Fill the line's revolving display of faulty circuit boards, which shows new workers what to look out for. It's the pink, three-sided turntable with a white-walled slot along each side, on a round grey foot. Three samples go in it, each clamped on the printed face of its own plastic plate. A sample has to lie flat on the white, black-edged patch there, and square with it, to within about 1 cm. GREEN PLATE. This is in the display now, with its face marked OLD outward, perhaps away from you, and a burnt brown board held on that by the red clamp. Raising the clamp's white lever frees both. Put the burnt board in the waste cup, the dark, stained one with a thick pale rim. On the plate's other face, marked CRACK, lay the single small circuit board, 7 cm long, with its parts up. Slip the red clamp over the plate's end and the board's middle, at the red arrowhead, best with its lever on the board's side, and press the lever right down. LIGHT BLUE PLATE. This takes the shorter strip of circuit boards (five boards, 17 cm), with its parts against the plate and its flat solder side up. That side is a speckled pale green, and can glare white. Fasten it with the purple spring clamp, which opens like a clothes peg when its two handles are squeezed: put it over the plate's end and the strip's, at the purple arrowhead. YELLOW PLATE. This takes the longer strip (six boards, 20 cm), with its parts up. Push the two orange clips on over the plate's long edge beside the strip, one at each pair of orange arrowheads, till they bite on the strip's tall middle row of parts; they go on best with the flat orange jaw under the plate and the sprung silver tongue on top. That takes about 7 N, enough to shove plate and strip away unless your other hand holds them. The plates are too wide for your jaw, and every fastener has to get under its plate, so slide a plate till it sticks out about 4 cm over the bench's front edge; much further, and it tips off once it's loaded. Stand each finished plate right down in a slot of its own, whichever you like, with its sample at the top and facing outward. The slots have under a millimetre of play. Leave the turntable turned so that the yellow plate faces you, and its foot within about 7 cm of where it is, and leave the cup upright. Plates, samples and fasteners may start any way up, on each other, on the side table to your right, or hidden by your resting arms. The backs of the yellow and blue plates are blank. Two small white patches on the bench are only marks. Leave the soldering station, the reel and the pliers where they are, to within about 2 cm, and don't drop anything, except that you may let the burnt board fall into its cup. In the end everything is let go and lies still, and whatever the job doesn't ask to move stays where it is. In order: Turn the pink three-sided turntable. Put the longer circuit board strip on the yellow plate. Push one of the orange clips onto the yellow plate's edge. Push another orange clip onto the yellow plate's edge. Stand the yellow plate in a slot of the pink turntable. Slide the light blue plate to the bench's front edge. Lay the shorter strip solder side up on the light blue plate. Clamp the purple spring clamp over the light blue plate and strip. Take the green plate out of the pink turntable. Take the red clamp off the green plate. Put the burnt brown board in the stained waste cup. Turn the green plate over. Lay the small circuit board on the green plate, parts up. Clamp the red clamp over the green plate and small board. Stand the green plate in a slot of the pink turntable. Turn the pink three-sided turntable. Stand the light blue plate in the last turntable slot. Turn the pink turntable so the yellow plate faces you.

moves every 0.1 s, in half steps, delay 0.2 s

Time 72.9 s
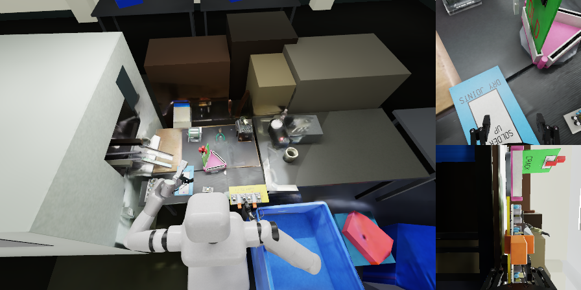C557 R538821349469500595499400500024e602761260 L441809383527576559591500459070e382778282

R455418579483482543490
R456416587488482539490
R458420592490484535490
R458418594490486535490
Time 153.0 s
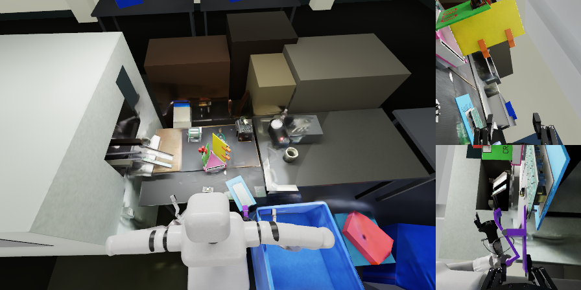C557 R536820319414496551499600507027e614747281 L473794348566482573511406468059e369762274

hold
hold
R513490483500520498490 L535516486511512519460
R524484465500540498490 L570532472520526537460
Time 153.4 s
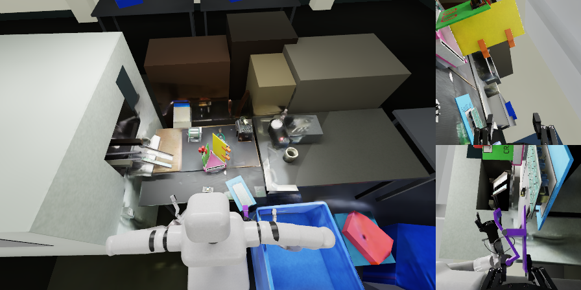C557 R536819319414496551499600507027e614746280 L473794348566482573511406468059e370762275

R521486449496536500490 L580536473521532543460
R513492455494528502490 L574532477521532543471
R512492469498526502490 L567528478519532543483
R512492467498524502490 L565524480519532543500
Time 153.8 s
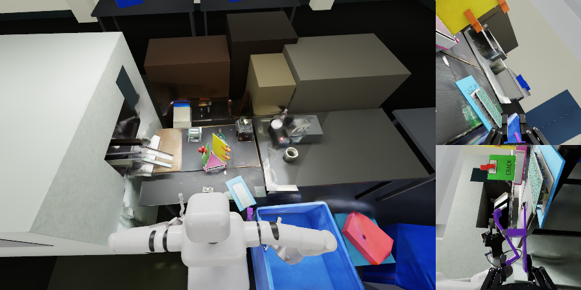C557 R541816314429496570503600508027e614745274 L488802341584496555529418450004e371763279

R508496472496516502490 L563520482521532541500
R503500484498506502490 L561518482523534542500
R498500496 L559518482523534542500
L559516484523532542500e529526546
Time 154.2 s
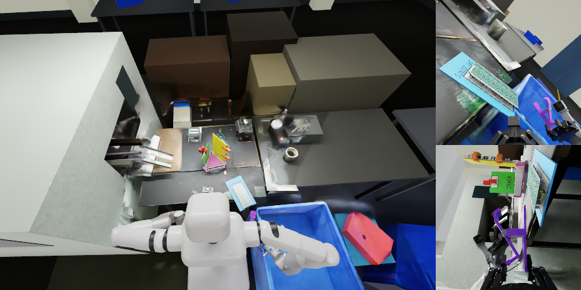C557 R543815310437496577503600507027e612744264 L500809336592519534538438432000e373765287

Re495496480 L561516484523532542500e539532553
Re493494478 L561512486526532540500
L561512484526534540500
L561514482526534540500
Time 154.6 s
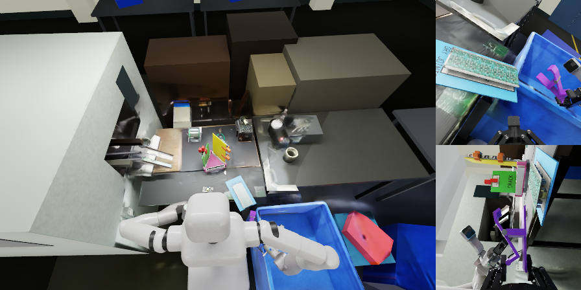C557 R543815310437496578502600508027e611744261 L511815332588545518536462415000e380770298

L563514482526534540500
L563516482523534542500
Re494494476 L555512485520530535500
Re492494473 L547506489514524527500
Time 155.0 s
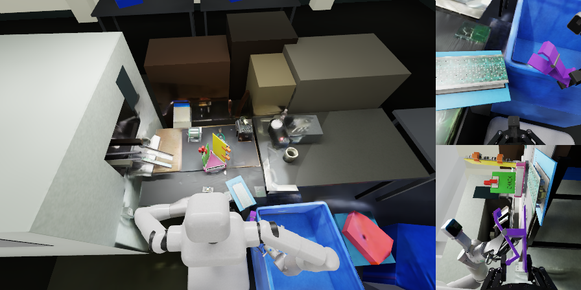C557 R543815310437496578502600507027e611744260 L522820327572569507522487403000e395774313

L537510490512520525500
L537510490513520523500
L532516494507512512500e557474548
Re493494478 L526522502e532470538
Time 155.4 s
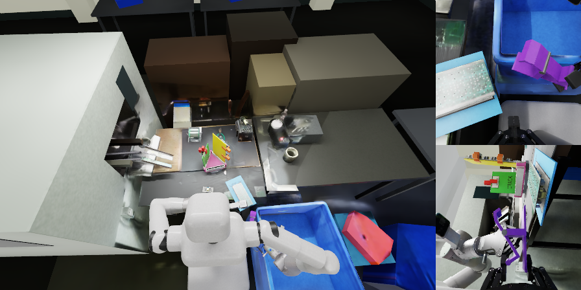C557 R543816309437496578502600507027e610744257 L529823325559581504508498400000e411775324

Re492494475 L513530509
L516530505
L518528501
L518528499e523488515
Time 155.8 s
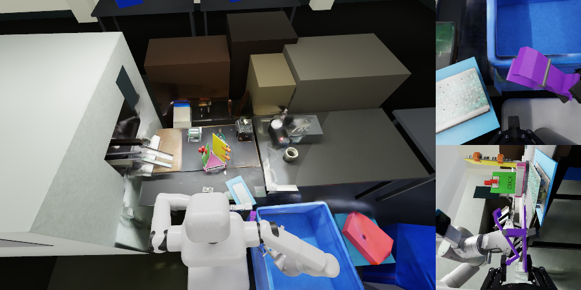C557 R543816310437496578502600507027e609744255 L533828325558582504507500400000e418772330

L512518499e515486515
Re493496484 L504506504
Re495496486
hold
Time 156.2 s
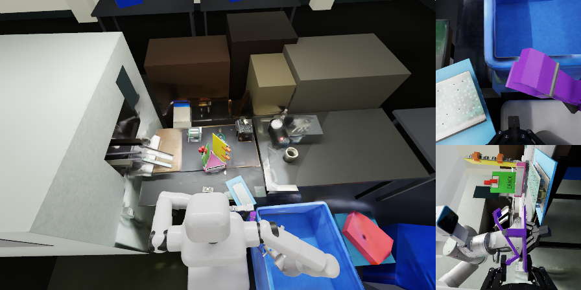C557 R543816310437496577502600507027e609744254 L535832325558582503507499400000e420771331

hold
hold
hold
hold
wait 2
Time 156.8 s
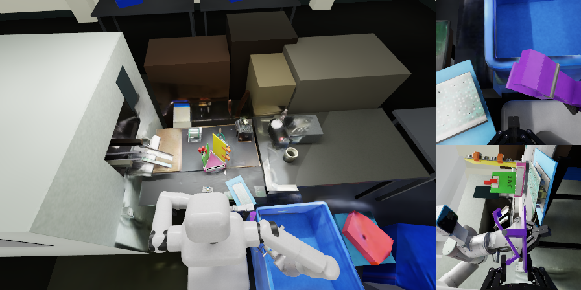C557 R543816310437496578502600507027e608743253 L536832325558582504507500400000e420771331

L501500510
L503500520
L498498524
L497498522
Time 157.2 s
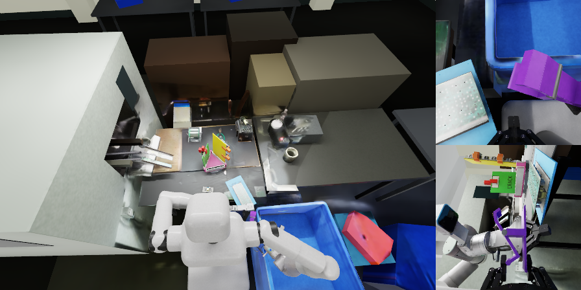C557 R543816310437496578502600507027e608743253 L536832326557582503507499400000e420770332

L493498520e495478514
L489500519e493478516
L487502519
L487502519
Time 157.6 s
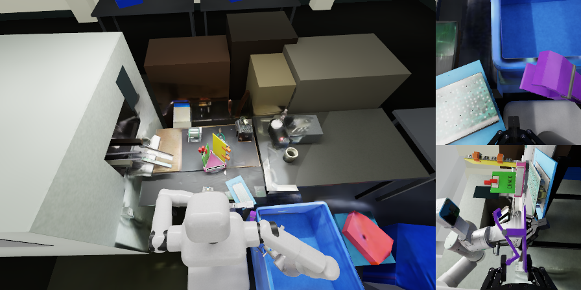C557 R543816310437496578502600507027e608743253 L535831329558581503506500400000e420767334

L487502517
L487502517
L491502513
L491500513
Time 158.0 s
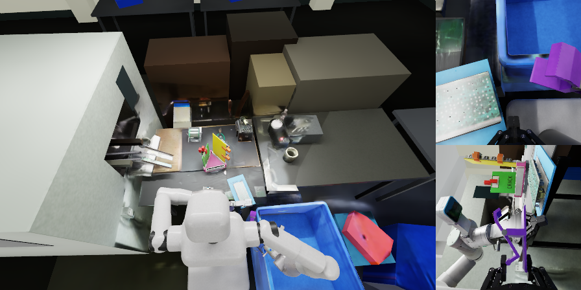C557 R543816310437496578502600507027e608743253 L533831332558582503506500400000e418765335

L491500513
L491502511
L494502508
L496502506e500490506
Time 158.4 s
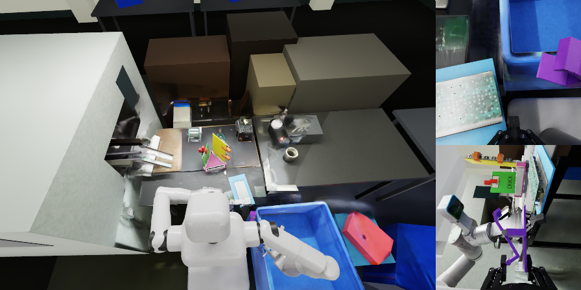C557 R543816310437496578502600507027e608743253 L532831334558582503506500400000e417764335

L498500504e502492506
hold
hold
hold
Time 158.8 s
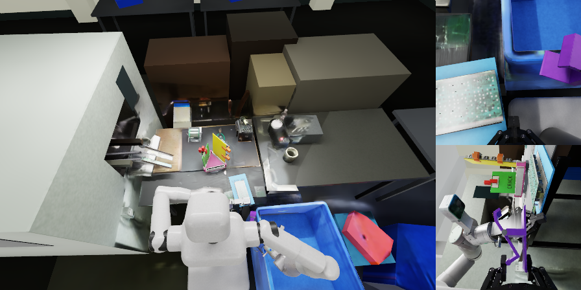C557 R543816310437496578502600507027e608743253 L532832334558582504507500400000e417763336

L496500504
L492500507
L487500511
L487500511
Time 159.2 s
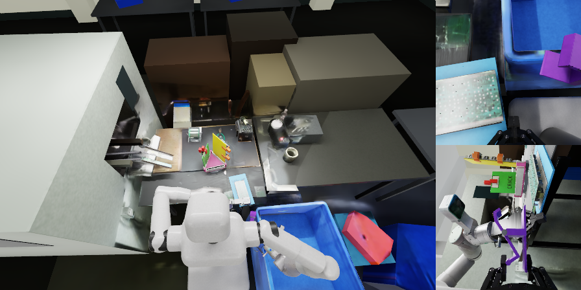C557 R543816310437496578502600507027e608743253 L531831335558582504507500400000e416762336

L487500511
L487502511
L492502507
L494502504
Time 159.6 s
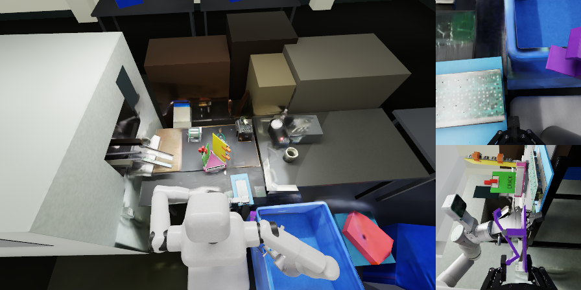C557 R543816310437496578502600507027e608743253 L529831337558581504506500400000e414761336

hold
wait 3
L502490496500498502500
L507478490500496502500
L523476489
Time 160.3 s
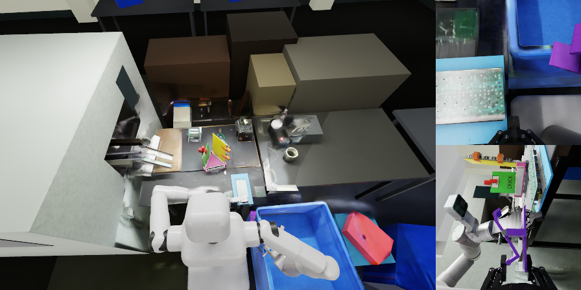C557 R543816310437496578502600507027e608743253 L528831337557582504507500400000e414761336

L531482492498498498500
L536490498
L538494502
L526496500
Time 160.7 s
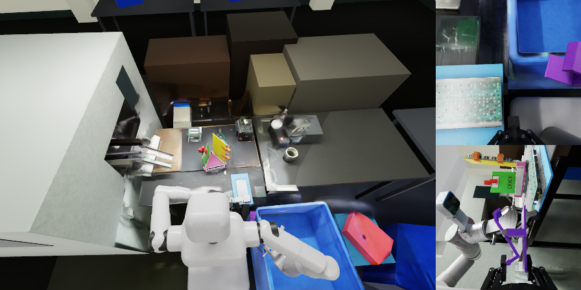C557 R543816310437496578502600507027e608743253 L533828337557582505509500400000e417762337

L522496499
L522498501e522492507
L524498502e523490509
L516498503
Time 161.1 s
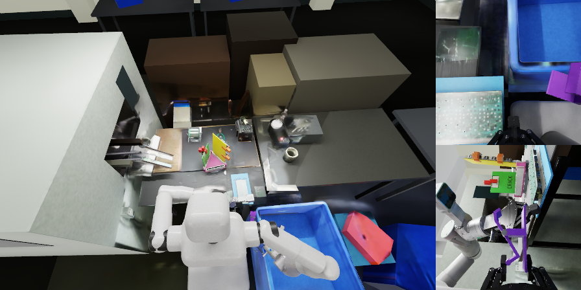C557 R543816310437496578502600507027e608743253 L537827337557582505510499400000e422762337

L508500502
L504500506
L501500508
L501498508
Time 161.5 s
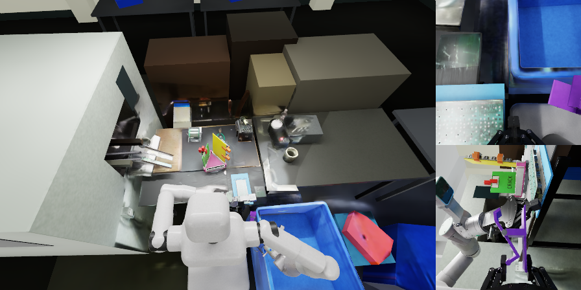C557 R543816310437496578502600507027e608743253 L539827338557582505510499400000e424761338

L501498508
L501500510
L502500506
hold
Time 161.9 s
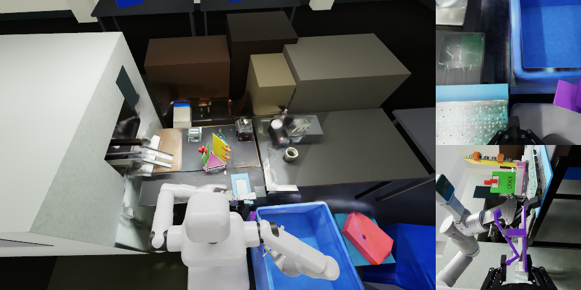C557 R543816310437496578502600507027e608743253 L539827340557582505509499400000e424760339

hold
hold
L497488492
L493474484
L481452487
